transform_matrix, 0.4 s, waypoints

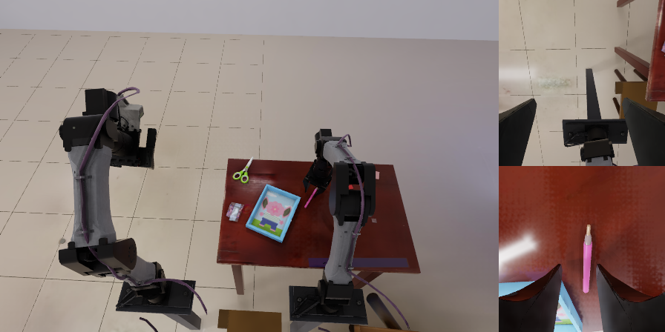R 378 -236 19, 3 0 -100, -51 -86 -2, 34. L 271 301 320, 48 1 -88, -2 -100 -2, 87. Camera -169 -35 974, 56 3 -83, 5 -100 -1
right matrix: 0.859 -0.511 0.031 0.378 -0.511 -0.859 0.001 -0.236 0.026 -0.017 -1.000 0.019; gripper: 0.034
left matrix: 0.878 -0.019 0.478 0.271 -0.026 -1.000 0.009 0.301 0.478 -0.020 -0.878 0.320; gripper: 0.087

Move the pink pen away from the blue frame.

right matrix: 0.859 -0.511 -0.006 0.365 -0.511 -0.859 0.000 -0.236 -0.005 0.003 -1.000 0.011; gripper: 0.035
